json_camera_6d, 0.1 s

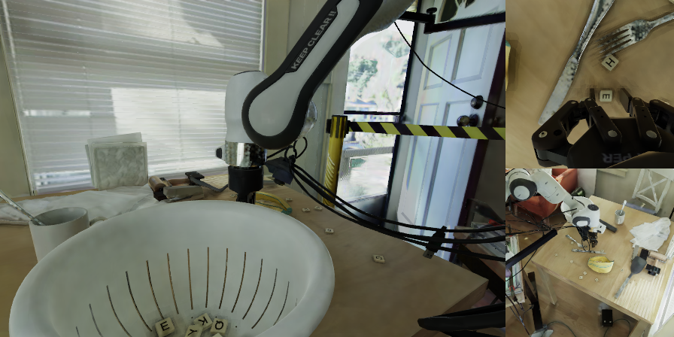R -17 154 552, -2 97 22, -16 22 -96, 44. Camera 291, 2 -97 -23
{"arm": {"position": [-0.017, 0.154, 0.552], "rotation": [0.986, 0.054, -0.156, -0.164, 0.217, -0.962], "gripper": 0.044}}

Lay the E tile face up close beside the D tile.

{"arm": {"position": [-0.018, 0.156, 0.554], "rotation": [0.986, 0.051, -0.156, -0.163, 0.220, -0.962], "gripper": 0.044}}
